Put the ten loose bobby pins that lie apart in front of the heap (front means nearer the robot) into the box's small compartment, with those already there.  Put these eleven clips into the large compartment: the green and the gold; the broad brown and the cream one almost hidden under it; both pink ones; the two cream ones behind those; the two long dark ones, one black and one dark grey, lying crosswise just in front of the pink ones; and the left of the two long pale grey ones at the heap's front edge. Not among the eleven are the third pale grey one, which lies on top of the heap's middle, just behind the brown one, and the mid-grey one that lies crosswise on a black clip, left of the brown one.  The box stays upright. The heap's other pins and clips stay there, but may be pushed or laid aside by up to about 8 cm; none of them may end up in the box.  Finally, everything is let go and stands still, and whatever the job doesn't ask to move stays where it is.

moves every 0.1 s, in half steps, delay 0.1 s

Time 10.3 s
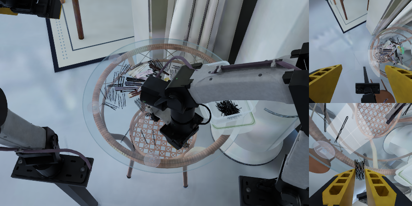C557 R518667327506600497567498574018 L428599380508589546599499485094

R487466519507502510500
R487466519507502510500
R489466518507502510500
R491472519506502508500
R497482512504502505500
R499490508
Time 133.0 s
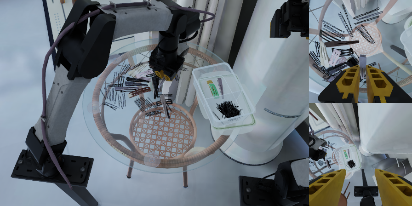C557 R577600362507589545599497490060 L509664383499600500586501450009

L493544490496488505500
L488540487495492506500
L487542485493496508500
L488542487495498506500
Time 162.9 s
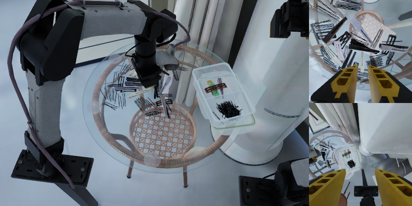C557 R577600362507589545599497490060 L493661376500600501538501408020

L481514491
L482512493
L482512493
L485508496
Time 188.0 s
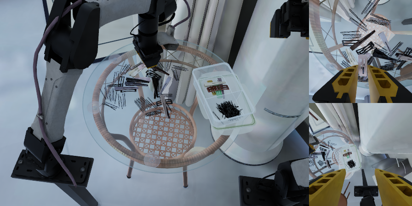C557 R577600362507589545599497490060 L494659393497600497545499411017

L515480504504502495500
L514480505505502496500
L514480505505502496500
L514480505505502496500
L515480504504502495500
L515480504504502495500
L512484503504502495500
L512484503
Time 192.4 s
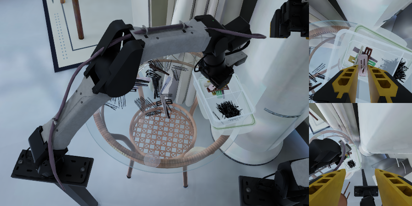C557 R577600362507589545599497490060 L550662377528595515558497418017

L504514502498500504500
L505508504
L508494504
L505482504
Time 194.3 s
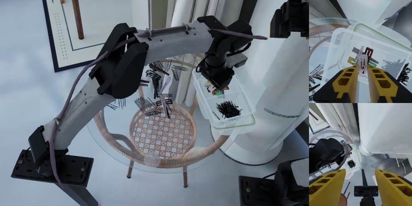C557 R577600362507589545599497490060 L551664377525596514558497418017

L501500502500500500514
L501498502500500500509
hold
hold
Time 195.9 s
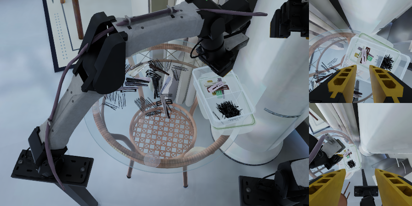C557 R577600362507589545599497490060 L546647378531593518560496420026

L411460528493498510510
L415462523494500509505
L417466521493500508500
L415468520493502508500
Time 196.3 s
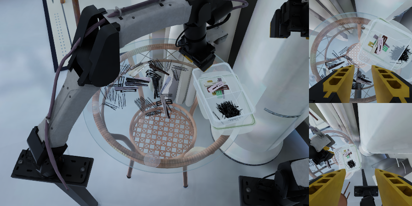C557 R577600362507589545599497490060 L532647384519597514564498423036

L413474516491502509500
L413480516494502505500
L412482515495502504500
L412480512496502501500
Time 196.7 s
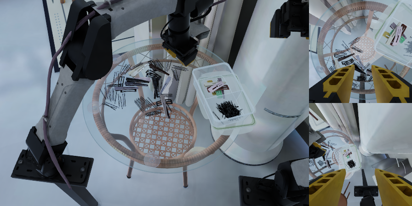C557 R577600362507589545599497490060 L518648389511599509566500425036

L413478514497502500500
L413480514497502500500
L415482515498502501500
L417490516498502501500
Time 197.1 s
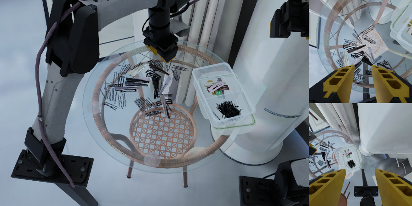C557 R577600362507589545599497490060 L503649393506600505568500427036

L416496514498502501500
L418500513498502501500
L431512511500500503500
L448520506501500502500
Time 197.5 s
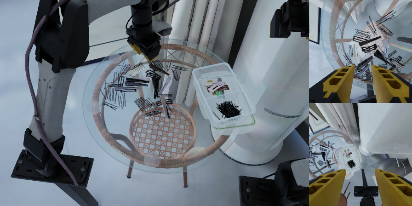C557 R577600362507589545599497490060 L490652397502600502570500429036

L461522501501502504500
L470510497
L478510497
L481516494500502503500
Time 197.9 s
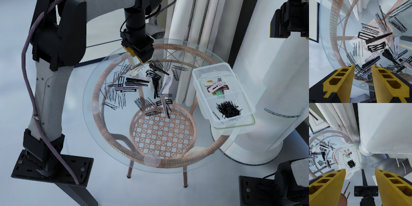C557 R577600362507589545599497490060 L486657398501600501570500429036

L483516490
L485516493
L484520492498502504500
L483522490
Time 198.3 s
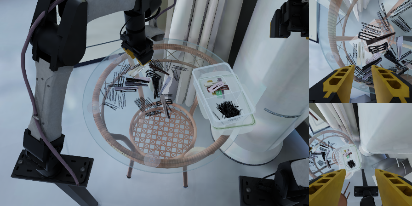C557 R577600362507589545599497490060 L486659398501600501570500429036

L484524492495500504500
L483528490494500505500
L483526490495500504500
L483522490495500504500
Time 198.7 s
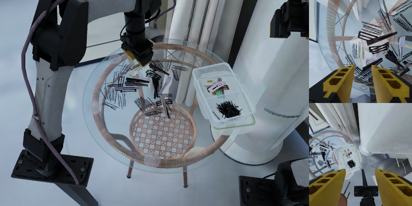C557 R577600362507589545599497490060 L486661398501600501570500429036

L483518490
L484516492
L484516492
L486516491
L486514491
L486514491
L486514491
L486514491
L486514491
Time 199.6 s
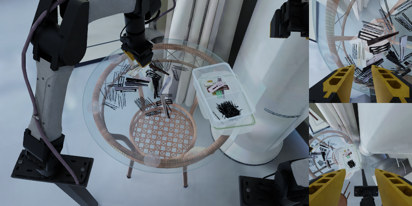C557 R577600362507589545599497490060 L485662398500600500570500429036

L487512492
L492508496
L497502500
hold
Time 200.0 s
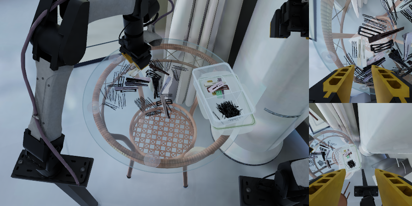C557 R577600362507589545599497490060 L484663397499600498570499429036

hold
L498514504
L499526506
L496526501
L495528496
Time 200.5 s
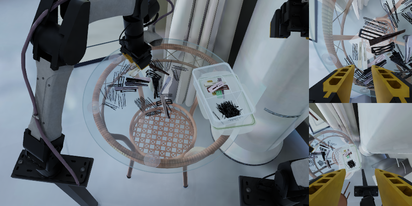C557 R577600362507589545599497490060 L484665398500600500570500429036

L496526498
L497524500
L496522498
L496522498
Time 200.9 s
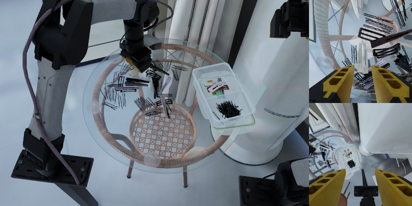C557 R577600362507589545599497490060 L484669398500600499570500429036

L497520500
L496522498
L496520498
L496514498
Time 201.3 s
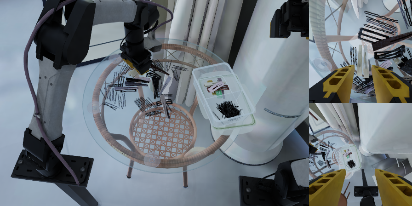C557 R577600362507589545599497490060 L484672398500600499570500429036

L496508498
L496504498
L498504497
L499504498
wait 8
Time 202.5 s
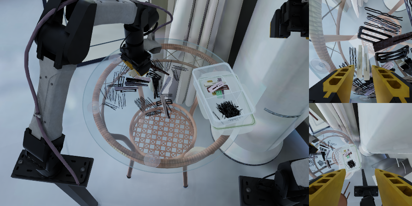C557 R577600362507589545599497490060 L484673398499600499570500429036

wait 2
L500500500500500500495
L500500500500500500495
L500500500500500500494
L500500500500500500494
L500500500500500500494
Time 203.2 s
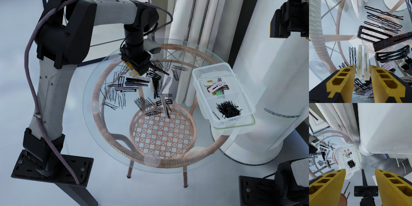C557 R577600362507589545599497490060 L484673397499600499570500429028

L500500500500500500494
L500500500500500500494
L500500500500500500494
L500500500500500500494
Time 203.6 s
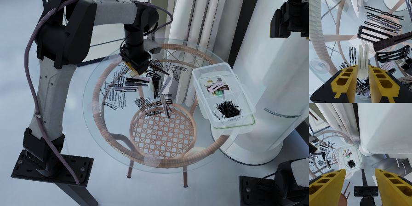C557 R577600362507589545599497490060 L484673397499600499570500429020

L500500500500500500494
L500500500500498500495
L500500500500498500495
L501478502500498500507
L502456503
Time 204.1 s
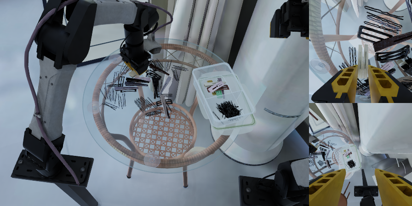C557 R577600362507589545599497490060 L484673397499600499570500429019

L510432507
L526412518508500497500
L536416518511500495500
L541428512511498495500
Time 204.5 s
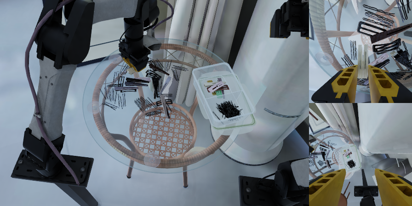C557 R577600362507589545599497490060 L483666397497600495570499429019

L535450507508498494500
L528464507508498494500
L518474507506498495500
L516476505506498495500
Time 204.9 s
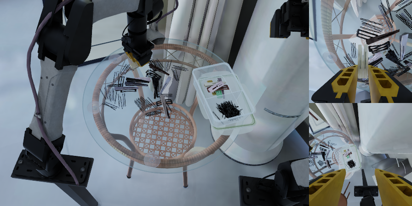C557 R577600362507589545599497490060 L486662397497600497570500428019

L516474505506498495500
L516474505506498495500
L515476507506498495500
L515474507506498495500
L515474504506498495500
L516476505506498495500
L514476505506498495500
L515474504505498496500
L515476504505498496500
L516476505506498495500
L515474507506498495500
L516474505506498495500
L515476507506498495500
L515474507506498495500
L516474505506498495500
L516476505506498495500
L515476507506498495500
L514474505506498495500
L515474504505498496500
L515476504505498496500
L516474505506498495500
L535450504509504491500
L554426500511512487500
L579418497513514483500
L593426489514516482500
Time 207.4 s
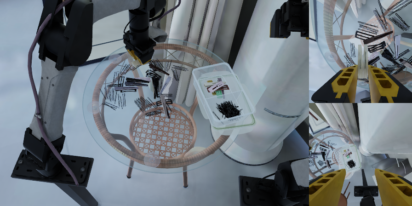C557 R577600362507589545599497490060 L489657397498600498568500427019

L596436482511516485500
L573452484506510488500
L574468483505508486500
L581478475505508486500
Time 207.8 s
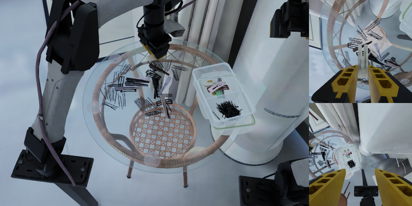C557 R577600362507589545599497490060 L501650395503600504561501421019

L593478472505508486500
L580476474503506488500
L580476474505506484500
L584478473509506481500
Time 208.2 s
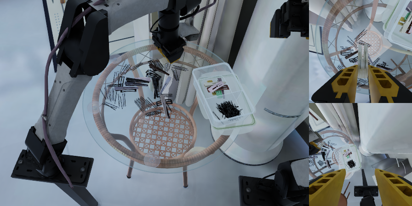C557 R577600362507589545599497490060 L512650391505600506556502417019

L595478470511508477500
L579478472509506481500
L579480469507508482500
L583480471509508479500
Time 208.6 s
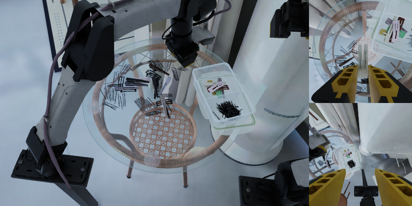C557 R577600362507589545599497490060 L523650387512599511551503414019

L596480472512508476500
L573480471507506482500
L572490467505508484500
L582496473509508481500
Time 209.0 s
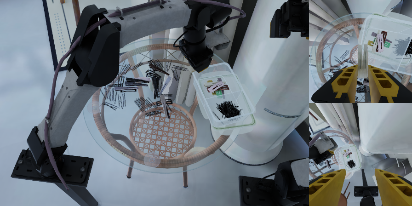C557 R577600362507589545599497490060 L534650383521597515546504411019

L590498471510508480500
L565496470507506485500
L543518478501506494500
L526530488500504500500
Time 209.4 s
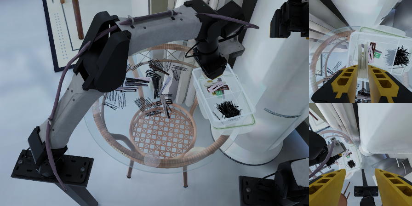C557 R577600362507589545599497490060 L545653380529594518541505409019

L518546494498504504500
L515542494
L512530496498504504500
L510520493496502505500
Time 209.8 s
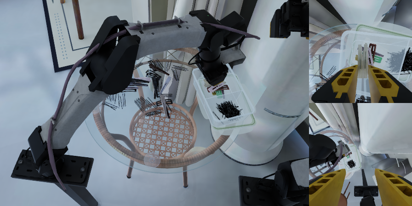C557 R577600362507589545599497490060 L547660380527595517541504409019

L510518493498502507500
L515506497500502503500
L519492499500502500500
L519488499
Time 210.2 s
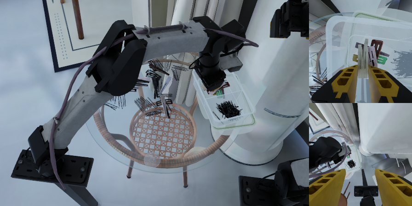C557 R577600362507589545599497490060 L546667379521597513540504409019

L518482497
L515474497
L515476497
L518476497
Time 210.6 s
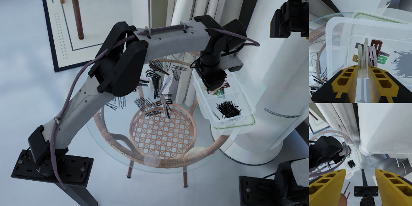C557 R577600362507589545599497490060 L546667379520597512540504408019

L518476497502502496500
L518478497502502496500
L518478497502502493500
L516478498502502493500
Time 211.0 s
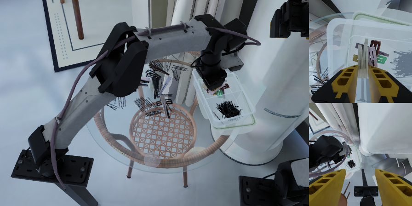C557 R577600362507589545599497490060 L546666379519597512540503408019

L515480497504502495500
L515480497504502495500
L515480497502502493500
L515480497502502493500
L514480495504502495500
L512480493
L512480493
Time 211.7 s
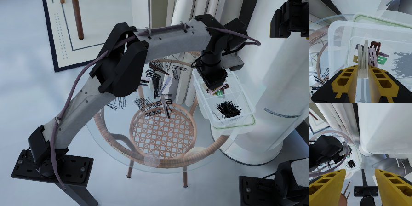C557 R577600362507589545599497490060 L546666379520597513540504408019

L512480493
L512480493
L512480493
L512480493
L512480493
L512480493
L512480496
L512480496
L510480497
L510480497
L510480497
L510480497
L510480497502502496514
L510480497502502496514
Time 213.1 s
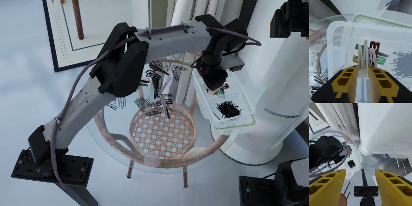C557 R577600362507589545599497490060 L547666379520597513540504408022

L510480497502502496507
L512480496
L510480497
L512482499
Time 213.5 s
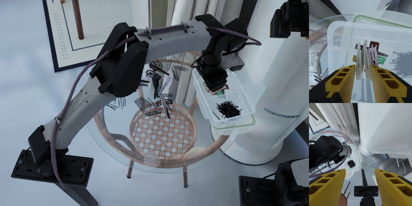C557 R577600362507589545599497490060 L547666379520597513540504408032

L512448499507502485500
L514412499512502476500
L502368499517504473500
L493322498519508471500
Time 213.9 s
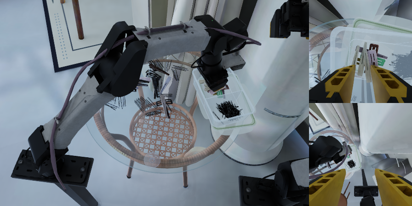C557 R577600362507589545599497490060 L547664379524596515540504408032

L497348500517508475500
L467392502509508491500
L438440503500510507500
L420454506498512514500
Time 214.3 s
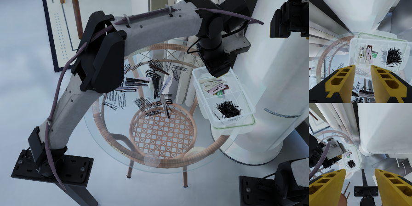C557 R577600362507589545599497490060 L545647378531593519536507407032

L415454515498512511500
L411456513495512511500
L411466508495514511500
L412476505494516509500
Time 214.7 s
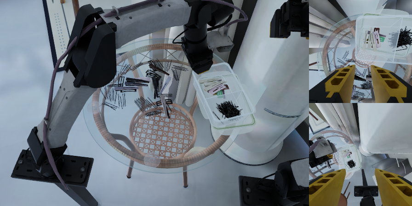C557 R577600362507589545599497490060 L531646381519597514531508405032

L411480503496516508500
L411478500495516506500
L413476499497516502500
L413476499498516501500
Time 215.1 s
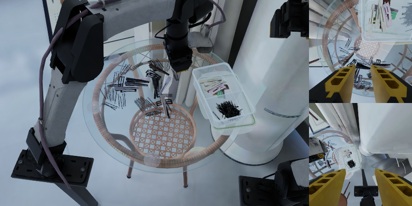C557 R577600362507589545599497490060 L516647383510599510525507403032

L416478500497516500500
L418480503499518498500
L418484503499518498500
L418486503499518498500
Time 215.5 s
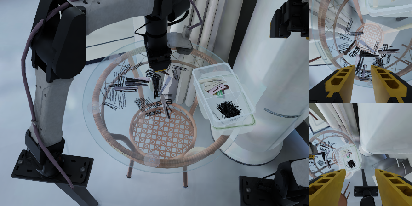C557 R577600362507589545599497490060 L501648384505600506518505402032

L420490502499518498500
L421496503499518498500
L422500502500518500500
L437514502500518500500
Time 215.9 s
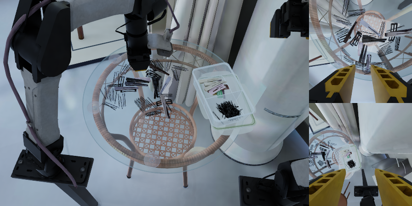C557 R577600362507589545599497490060 L487651385502600503512503401032

L453522500500518500500
L464524499500516500500
L475512496500512500500
L483510497500506500500
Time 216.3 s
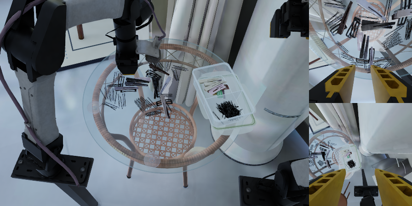C557 R577600362507589545599497490060 L479657386500600501504501400032

L490512497
L492516496500502500500
L491516494
L492516496497500500500
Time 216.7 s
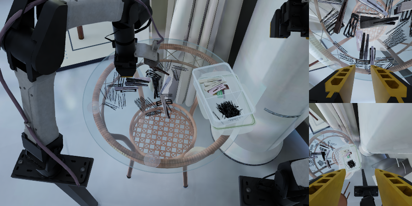C557 R577600362507589545599497490060 L478659386500600501501501400032

L492518496
L491522494494498502500
L490526493494498502500
L492522493494498502500
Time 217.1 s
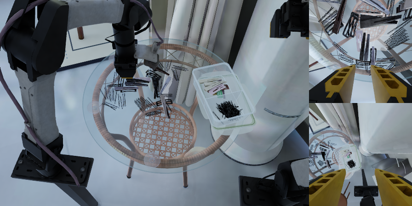C557 R577600362507589545599497490060 L478661386500600501501501400032

L492516493
L492510496
L492508496
L494508495
L494508495
L492508496
L492508496
L494508495
L494508495
L492508496
L492508496
L494508495
L492508496
L494508495
L492508496
L492508496
L492508496
L492508496
L494508495
L495508496
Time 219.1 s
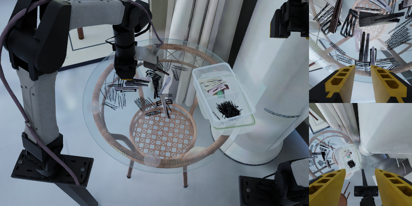C557 R577600362507589545599497490060 L478662385499600500501500400032

L498506497
L498504497
L499504496
L499504496
L500504497
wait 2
L500516500499506498500
L501528502499512498500
L499526498497512500500
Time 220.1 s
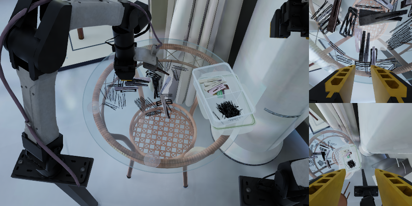C557 R577600362507589545599497490060 L477664386499600501500501400032

L499526496496510501500
L500522497497510500500
L500524497497508500500
L499520496497508500500
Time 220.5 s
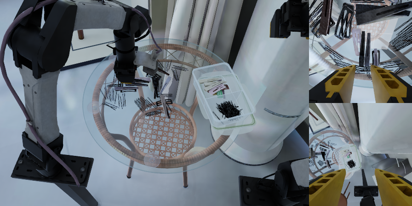C557 R577600362507589545599497490060 L477668386499600500495500400032

L499520496
L499518496
L499520496
L499518496
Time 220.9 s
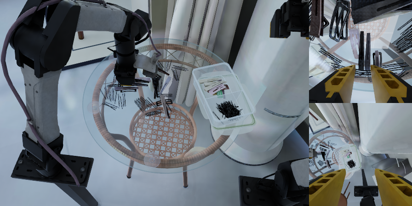C557 R577600362507589545599497490060 L477671386499600500492500400032

L499512496
L499506496
L500502497
hold
